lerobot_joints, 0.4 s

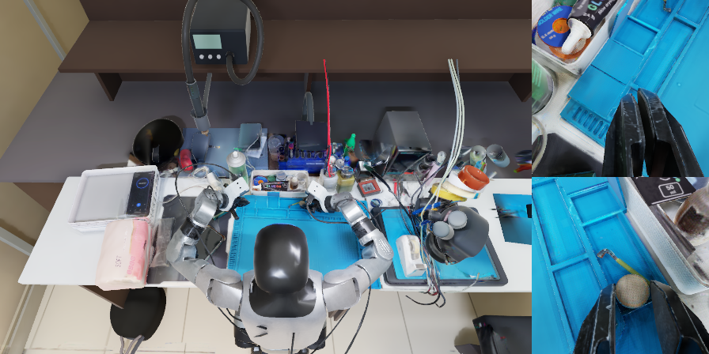R joints -50 -52 33 5 40 37 45, 353 -83 31, 34 71 -62, 90 -44 -1, 22. L joints -54 61 -17 -15 -34 70 -55, 326 116 78, 37 -61 -70, -86 -52 0, 0. Camera -198 23 982, 57 3 -82, 2 -100 -2
{"right_j1.pos": -50.4, "right_j2.pos": -52.4, "right_j3.pos": 32.8, "right_j4.pos": 4.7, "right_j5.pos": 40.1, "right_j6.pos": 36.9, "right_j7.pos": 45.1, "right_grip.pos": 27, "left_j1.pos": -54.4, "left_j2.pos": 60.9, "left_j3.pos": -17.4, "left_j4.pos": -15.1, "left_j5.pos": -34.3, "left_j6.pos": 70.5, "left_j7.pos": -54.6, "left_grip.pos": 0}

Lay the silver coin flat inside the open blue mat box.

{"right_j1.pos": -48.4, "right_j2.pos": -41.9, "right_j3.pos": 23.9, "right_j4.pos": -12.7, "right_j5.pos": 53.8, "right_j6.pos": 60.9, "right_j7.pos": 10.2, "right_grip.pos": 14, "left_j1.pos": -54.4, "left_j2.pos": 60.9, "left_j3.pos": -17.4, "left_j4.pos": -15.1, "left_j5.pos": -34.3, "left_j6.pos": 70.5, "left_j7.pos": -54.6, "left_grip.pos": 0}
